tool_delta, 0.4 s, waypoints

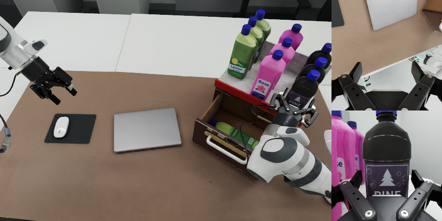R 471 618 535, 57 -21 80, 81 1 -58, 88. L -352 614 514, 53 82 -23, 84 -55 -2, 88. Camera 924, -1 80 60, 100 1 0

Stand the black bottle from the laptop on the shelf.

R503504429490491507499 L500500500
